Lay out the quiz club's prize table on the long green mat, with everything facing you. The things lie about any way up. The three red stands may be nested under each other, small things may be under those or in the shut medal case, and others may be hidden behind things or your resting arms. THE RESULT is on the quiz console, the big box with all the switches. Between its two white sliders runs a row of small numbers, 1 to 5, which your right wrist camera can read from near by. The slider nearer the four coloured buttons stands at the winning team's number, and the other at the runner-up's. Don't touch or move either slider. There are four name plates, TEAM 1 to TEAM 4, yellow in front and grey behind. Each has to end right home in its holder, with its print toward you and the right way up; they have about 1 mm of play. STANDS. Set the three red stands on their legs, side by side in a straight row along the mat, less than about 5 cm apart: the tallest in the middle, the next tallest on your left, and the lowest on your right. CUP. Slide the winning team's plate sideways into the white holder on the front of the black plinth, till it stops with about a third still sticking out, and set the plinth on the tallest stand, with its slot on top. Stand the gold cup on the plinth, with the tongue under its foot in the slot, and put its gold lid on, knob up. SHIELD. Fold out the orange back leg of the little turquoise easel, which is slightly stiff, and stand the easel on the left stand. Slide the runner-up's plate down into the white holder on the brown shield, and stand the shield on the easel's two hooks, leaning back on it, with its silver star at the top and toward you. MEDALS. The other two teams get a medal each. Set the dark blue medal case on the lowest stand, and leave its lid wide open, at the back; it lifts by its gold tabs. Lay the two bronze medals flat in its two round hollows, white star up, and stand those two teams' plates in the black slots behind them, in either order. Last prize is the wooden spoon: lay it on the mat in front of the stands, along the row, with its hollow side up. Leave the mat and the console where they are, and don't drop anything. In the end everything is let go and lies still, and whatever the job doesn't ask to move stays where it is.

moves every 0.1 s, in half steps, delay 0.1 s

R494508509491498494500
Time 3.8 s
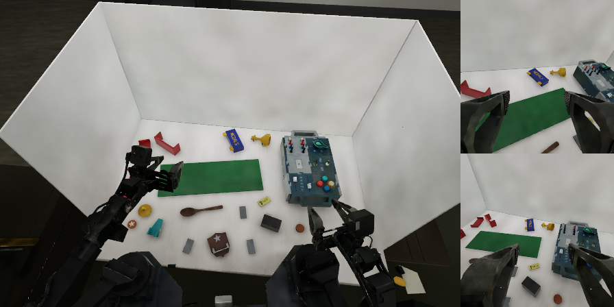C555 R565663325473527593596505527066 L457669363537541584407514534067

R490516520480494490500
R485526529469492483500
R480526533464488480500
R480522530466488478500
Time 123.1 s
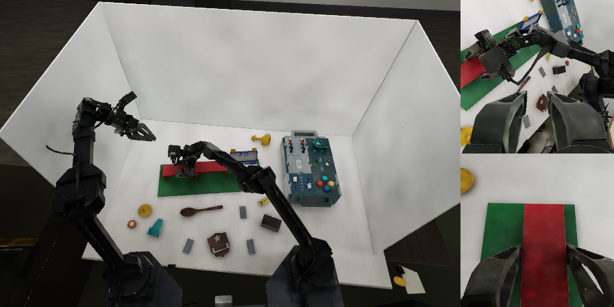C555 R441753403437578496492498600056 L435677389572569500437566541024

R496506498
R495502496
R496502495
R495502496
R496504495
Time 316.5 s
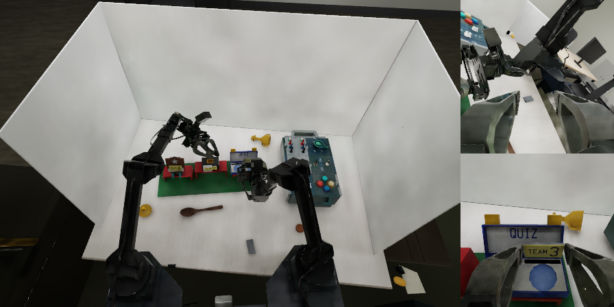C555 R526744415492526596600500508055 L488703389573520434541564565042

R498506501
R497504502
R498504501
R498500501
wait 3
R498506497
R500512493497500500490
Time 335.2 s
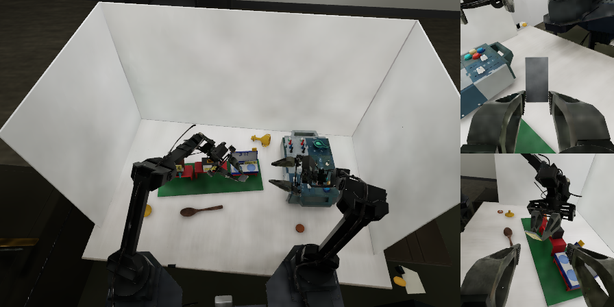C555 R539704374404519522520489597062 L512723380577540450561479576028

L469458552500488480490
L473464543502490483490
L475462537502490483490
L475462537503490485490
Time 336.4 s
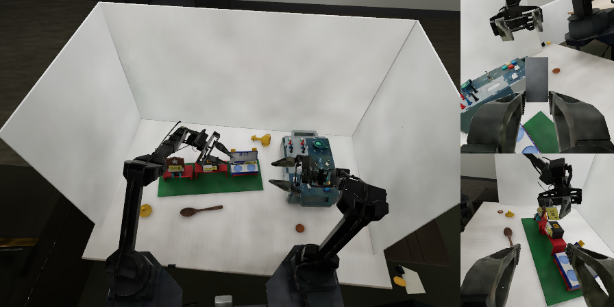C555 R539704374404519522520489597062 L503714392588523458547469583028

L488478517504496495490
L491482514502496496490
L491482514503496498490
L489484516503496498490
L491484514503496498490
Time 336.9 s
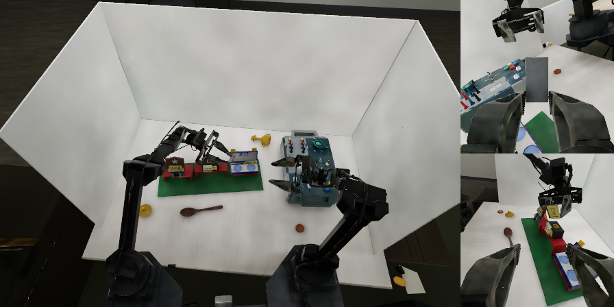C555 R539704374404519522520489597062 L502713393588522459546468583028

L493486513
L495488506
L500492500
L500492500
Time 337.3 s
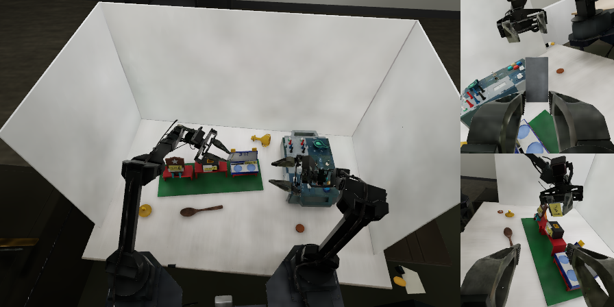C555 R539704374404519522520489597062 L501712395589521460545467583028

L500494500
L500494500
L501494502
L501494502
L500494500
L500494500
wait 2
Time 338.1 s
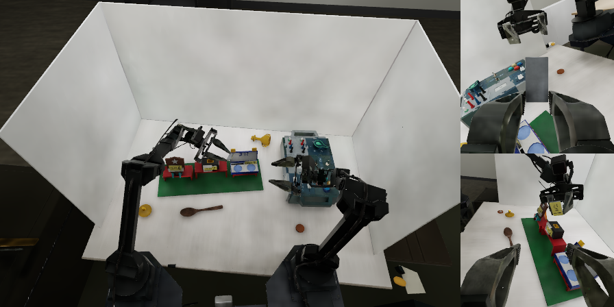C555 R539704374404519522520489597062 L501711395589521460545467583028

hold
hold
R490494503505490496460 L500496477503510498490
R482486506509478496460 L502490456509522496490
R470476508512468493470 L500482434513532490490
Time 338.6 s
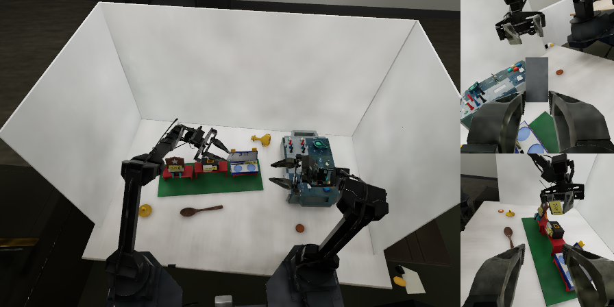C555 R539703374404520519517487598040 L500710394588521458547465581028

R466474508514462492489 L502482420514538489490
R463476508514460492500 L501482413511542489490
R462474506514460492500 L497482414510542487490
R462474506514460492500 L490480417509542486490
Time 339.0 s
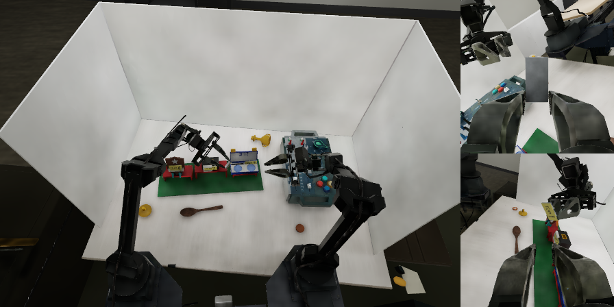C555 R533698375403525500494478597020 L499706382579520442560454566028

R462474504516460491500 L487480417509542486490
R462474504517462489500 L492490443504526492490
R461474502516462488500 L497498470499514498490
R461474502516462488500 L500506487
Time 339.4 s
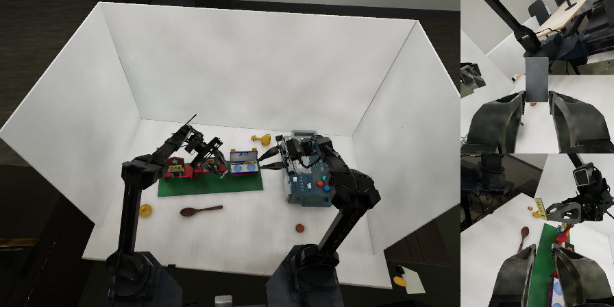C555 R527694376407532480470470590020 L497702371568518429567446551028

R460474500516462488500 L503506490
R459476499516462488500 L504508492
R458476497517462487500 L504506492
R454478492519464485500 L505508494
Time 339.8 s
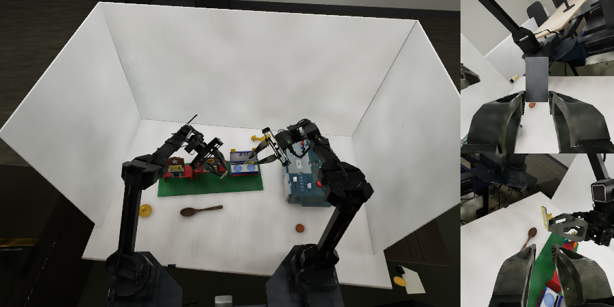C555 R520689376417542463448464577020 L497702370567518428568446550028

R450478491519464485500 L504506495
R465486494513476490500 L500506497
R470498490506486495500 L499506498
R474508489505494496500 L500504500
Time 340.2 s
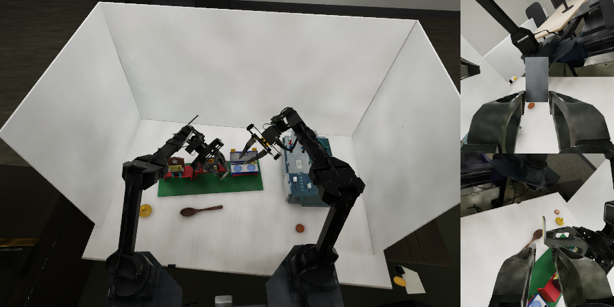C555 R513686374428551453432462562020 L498703370567518428568447550028

R476510491
R475512487503496498500 L500504500
R480510487
R485508487
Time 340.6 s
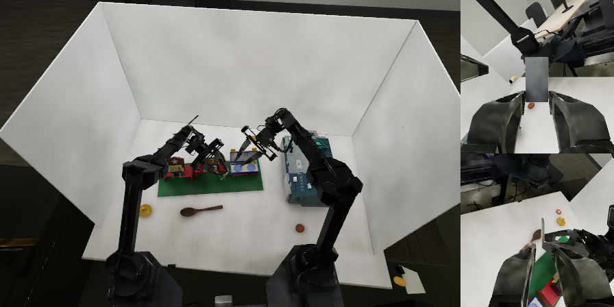C555 R509688372430554452429462560020 L498703370567518428568447550028

R486506488502498499500
R485504487
R485504487502496499500
R489502489
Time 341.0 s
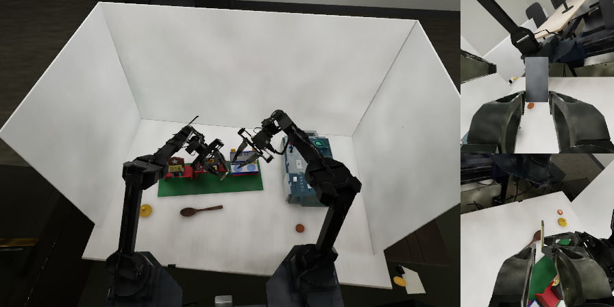C555 R506689371432555452428462559020 L498703370566518427569447550028

R494500492
R498500494
R499500496
R499498496
R499498496
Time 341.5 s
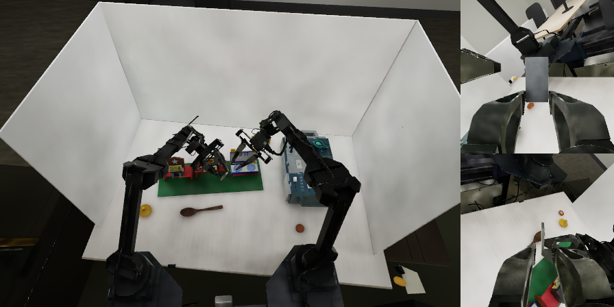C555 R506690370432555451428463558020 L498703370566518427569447550028

hold
R499496498
hold
hold
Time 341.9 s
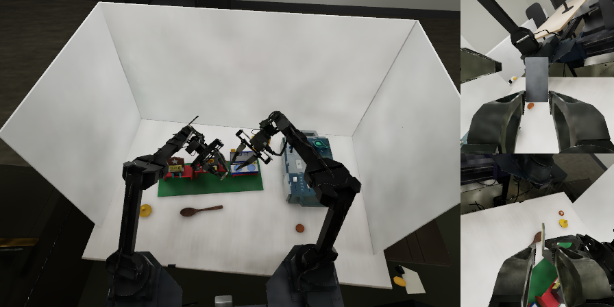C555 R505690370432555451428462558020 L498703370566518427569447550028

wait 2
R487508493
R478518484
R475516481
R477514483500500503500
R480514487
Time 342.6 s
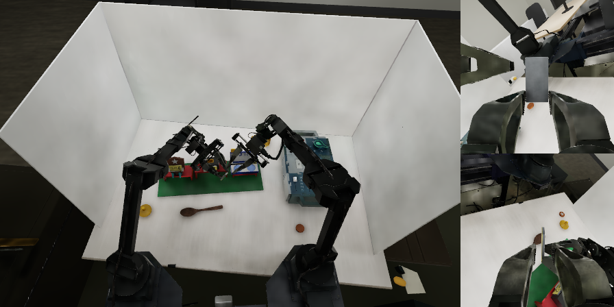C555 R502692367432555451428462558020 L498703370566518427569447550028

R486512491
R487510490
R494506495
R494506495
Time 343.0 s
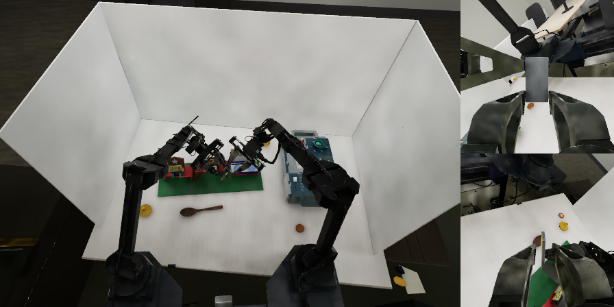C555 R499694366432554451428462558020 L498703370566518427569447550028

R491508494
R487510493
R491506494
R495502496
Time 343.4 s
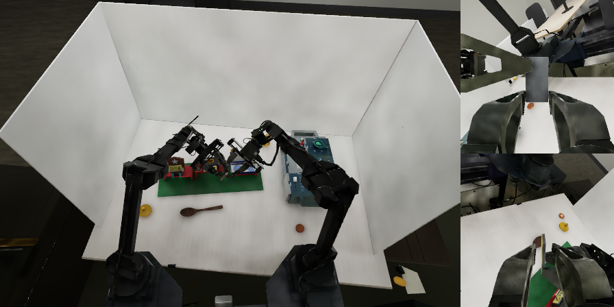C555 R498695364432554451428462558020 L498703370566518427569447550028

hold
hold
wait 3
R500500500500500500480
R502500499500498500480
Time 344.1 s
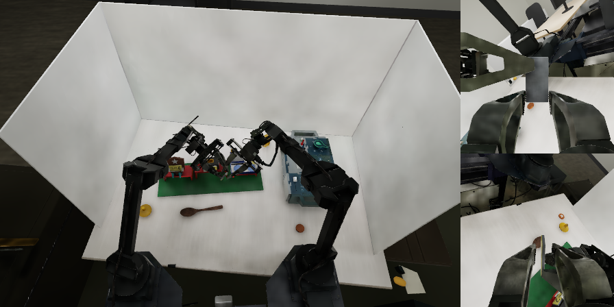C555 R497695364431554451428461558014 L498703370566518427569447550028

R500502500499498498492
hold
hold
hold
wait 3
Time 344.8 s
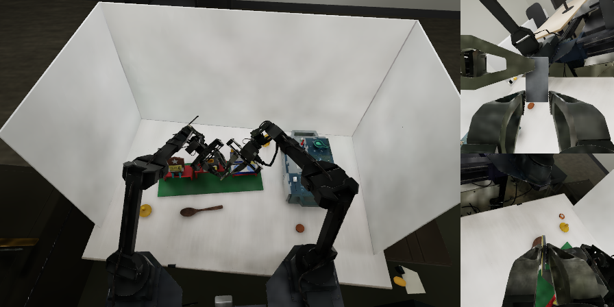C555 R498695364432554451428462558004 L498703370567518427568447550028

hold
hold
hold
L499500498500500500516
L497500500500500500516
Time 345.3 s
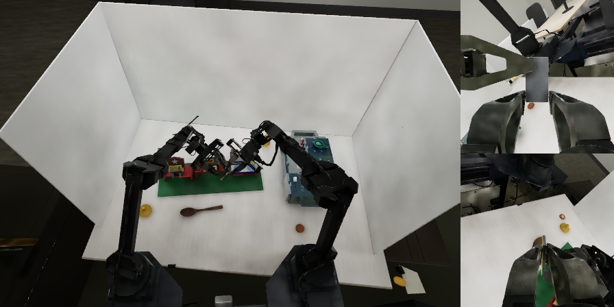C555 R498695364432554451428462558004 L498703370567518427568447550028

L500500500500500500513
hold
R502498503
R502498503
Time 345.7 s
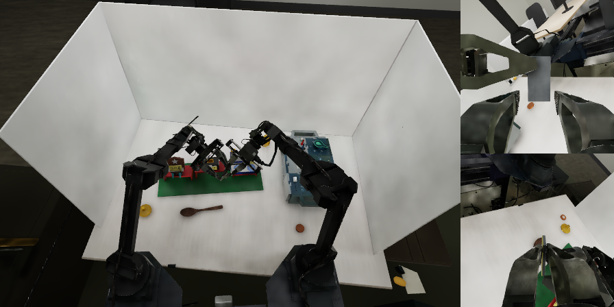C555 R497696364433554450427462557004 L498703370566518427569447550042

R502498503
L495500506
L491498512
R502498503 L483498521
L476496528
L478496524
L480496523
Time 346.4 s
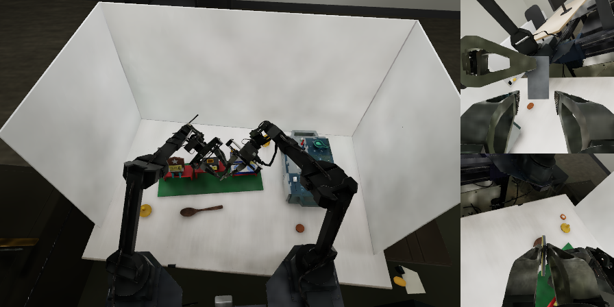C555 R497696364432554450427462557004 L496703371566517427569446549042

L481498522
L480496523
L480496523
L481494522
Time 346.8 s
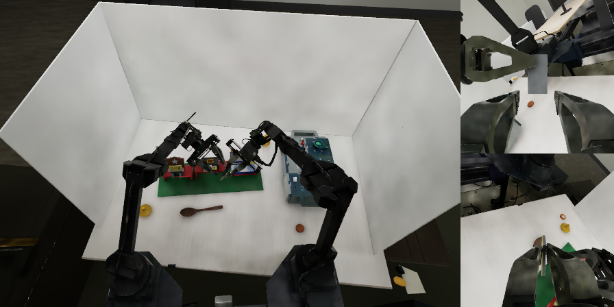C555 R497696364432554450427462558004 L493702374566517427569447549042

L483496521
L483496521
L486498518
L490496513
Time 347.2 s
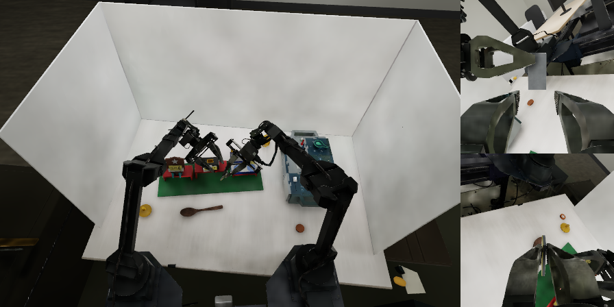C555 R497696364432554450427462558004 L491702376566517426569447549042

L493496508
L493498508
L496498508
L496498508
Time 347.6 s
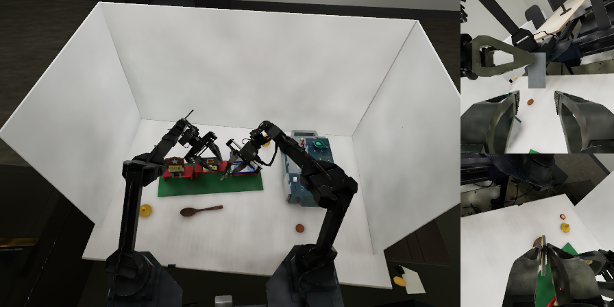C555 R497696364432554450427462558004 L491701377566517427569447549042

L496500505
L497498502
hold
hold
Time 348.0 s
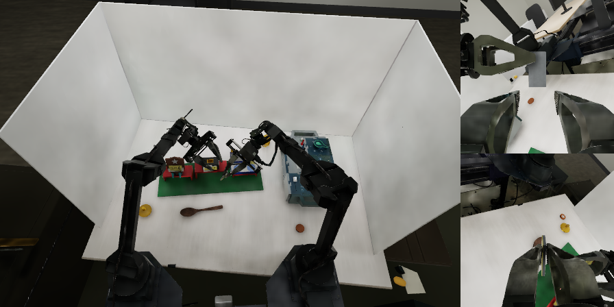C555 R497696364432554450427462558004 L490701378566517427569447549042

hold
R502516509499504488496 L486474508506494498500
R503532520495508476496 L472452516513490497500
R505542529496512468496 L459428522520486497500
R504550532494512466496 L456420521523486497500
R499544526495510471496 L463432514520488497500
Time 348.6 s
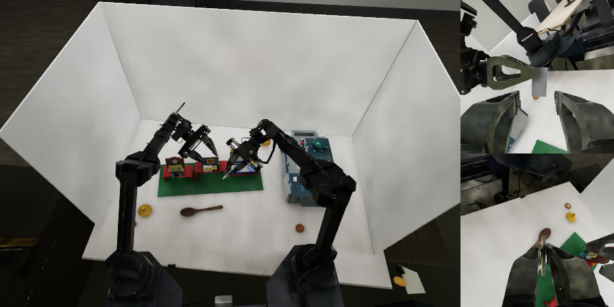C555 R499700367437562453427473563004 L485694381570521432565442550042

R499544526498510471496 L463432511519488498500
R501546527498510468496 L462430506522488499500
R502544526498510471496 L464432505519490498500
R502544529499512473496 L462432504520488500500
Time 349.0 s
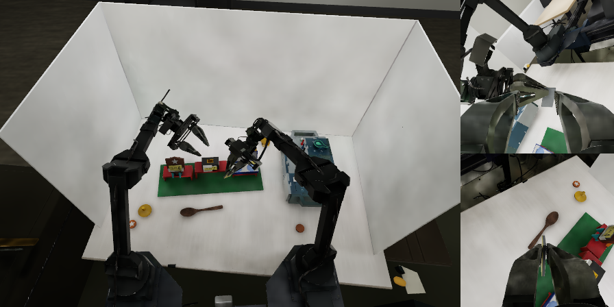C555 R500706372445571456429487569004 L479683383575527440561436547042

R503544533501514472496 L460430500522488499500
R502540532502512473496 L463432498520488500500
R504544538502514470496 L476456498513492500500
R504550545503518465496 L492480496507498500500
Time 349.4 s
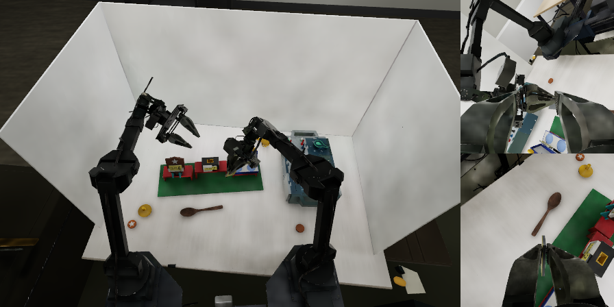C555 R502712377454580461434499575004 L472673384579533449557431545042

R506552551506522462496 L502490496
R506552554509524463496 L505492496
R504550555510524464496 L505494496
R504548558514524466496 L505492496
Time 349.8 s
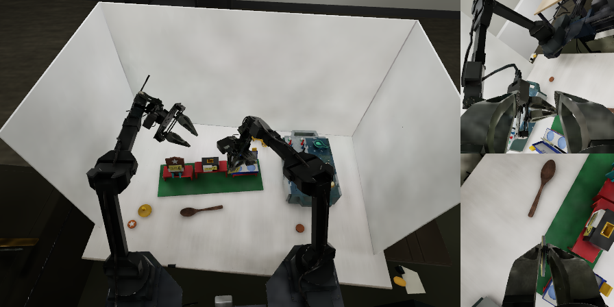C555 R504720386467589469448510585005 L471672384580534450557431544042

R503548560516526468496 L504494495
R502546562517526469496 L503496498
R501544564520526470496
R501542564521526471496
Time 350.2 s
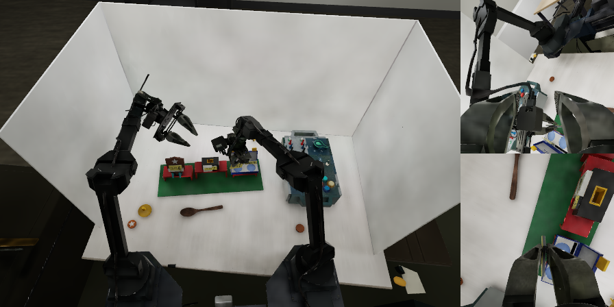C555 R505727396481596481466512593005 L471671384580534450557430544042

R498544567523528475496
R499542564523526477496
R495532546518516484496
R494532532513508490496
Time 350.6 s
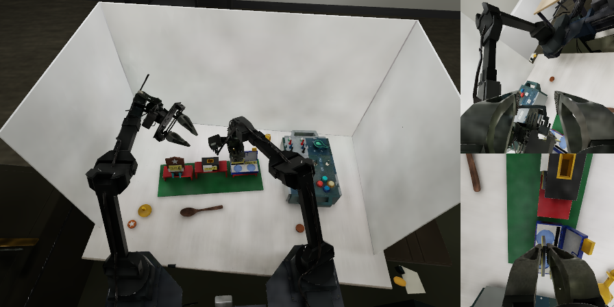C555 R506734406494600494485505599005 L471671384580534450557430544042

R491534522508504494496
R493536518506502495496
R491530514508502497496
R493524513508502497496
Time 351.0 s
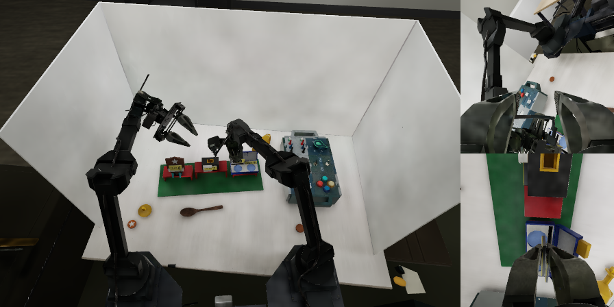C555 R507739410497600498490502599005 L471671384580534450557430543042

R491520512506500498496
R490522507
R492518509505500496496
R490518510506500498496
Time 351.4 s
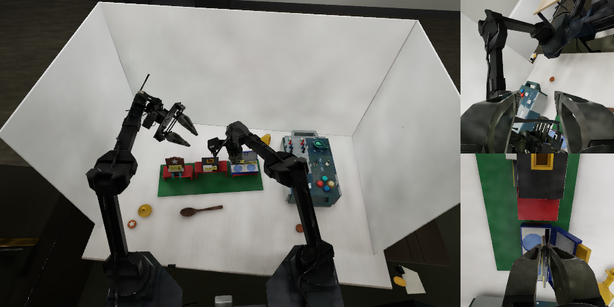C555 R507743411499600500491500600005 L471671384580534450557430543042

R489514509
R490510507
R494504505
R492502503
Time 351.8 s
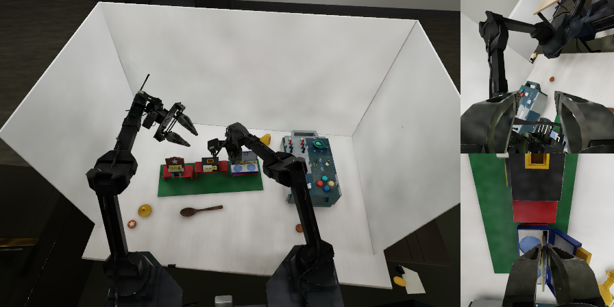C555 R507745412499600501492499600005 L471671384580534450557430543042

R492502503
R494502502
R496502501
R497500502
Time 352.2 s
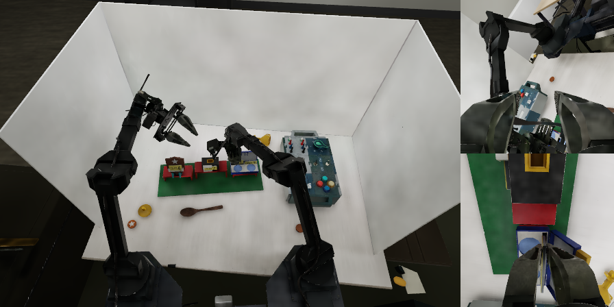C555 R506745412499600502491498600005 L471671384580534450557430543042

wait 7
R503504500
R504510502499502498496
R506510501
R504508499
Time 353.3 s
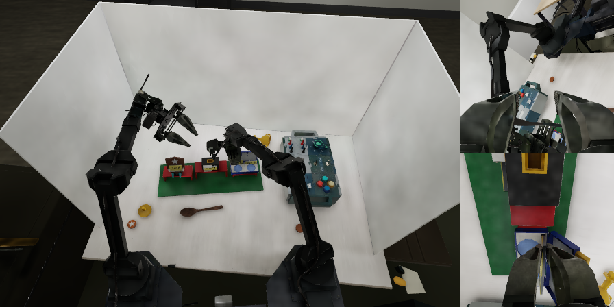C555 R506746412500600502491498600005 L471671384580534450557430543042

R504504502
R504502499
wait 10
R499504498
R497506500
R497510500
R498514501
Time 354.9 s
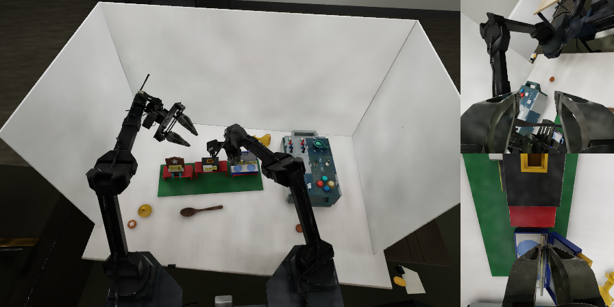C555 R506747412500600502491498600005 L471671384580534450557430543042

R499512498
R499508498
R499510498
R499506498
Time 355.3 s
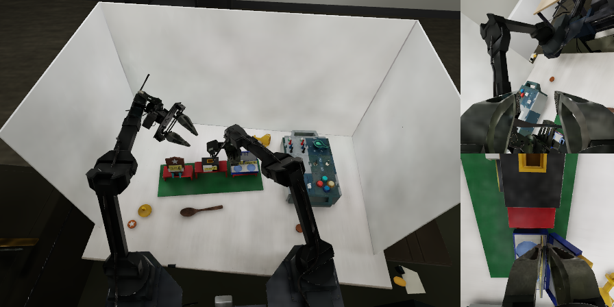C555 R506748413500600502491498600005 L471671384580534450557430543042

R499506498
R499506498
R497506500
R497502500
hold
R496494498
hold
R498496501
hold
R497496500
R498496501
R497496500
hold
R497498500501500502514
R497498500501500502508
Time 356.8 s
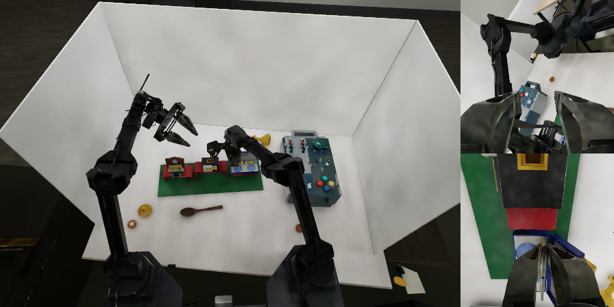C555 R506749412500600501492499600005 L471671384580534450557430543042

R498496501501500502505
R503496500
hold
R503496500
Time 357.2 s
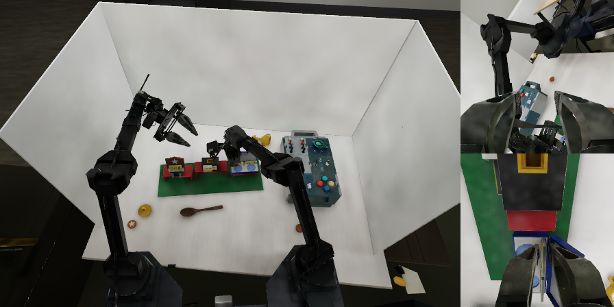C555 R506749412500600502492498600013 L471671384580534450557430543042

R500488500
R502476503
R501456502
R500442500
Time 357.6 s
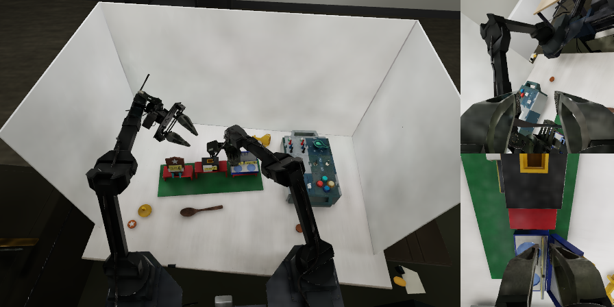C555 R506747412500600502492498600013 L471671384580534450557430543042

R507426502500498500500 L524514502494496505512
R516414508500496500500 L550528507489490511512
R517424512 L556530505487492513507
R540448510496494501500 L562534503487492513500
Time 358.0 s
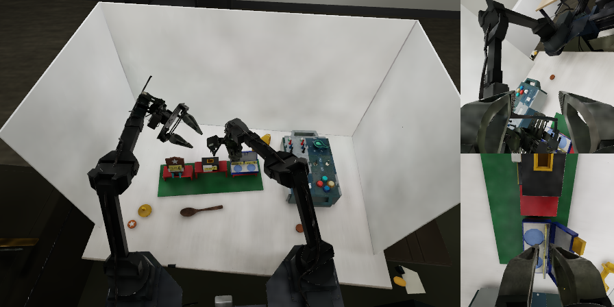C555 R507737410501600500490500600013 L476673385580535452557433547054

R566468507489490499500 L565542503485490514500
R585474505486488498500 L572548505484486515500
R565482506490494500500 L550538502486492511500
R563486497488494501500 L550538499486492511500
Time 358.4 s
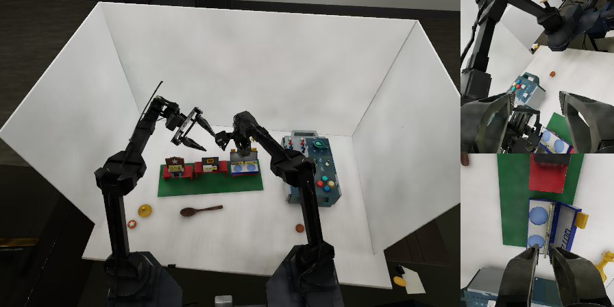C555 R517731411502600494484506598013 L487678385581538455559441555054

R564490489484488502500 L557544499485488514500
R580490486481486502500 L567554499483486518500
R565494493487492500500 L552540495489492511500
R564492489487492503500 L551540494489492511500
